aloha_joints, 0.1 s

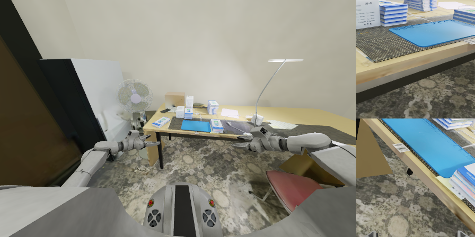R joints -109 -43 30 -122 8 -33 49, 281 -366 117, 74 34 -58, 59 -73 34, 69. L joints 80 29 -5 -84 -13 14 -53, 385 218 51, 68 -65 -34, -69 -73 0, 118. Base. Camera -242 27 565, 89 0 -46, 0 -100 0
[1.404, 0.507, -0.094, -1.472, -0.224, 0.245, -0.925, 0.99, -1.901, -0.756, 0.521, -2.127, 0.139, -0.579, 0.854, 0.58, 0.000, 0.000, 0.000]

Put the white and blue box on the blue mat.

[1.404, 0.507, -0.095, -1.472, -0.223, 0.245, -0.925, 0.99, -1.901, -0.756, 0.521, -2.127, 0.139, -0.579, 0.853, 0.58, 0.010, -0.001, 0.009]
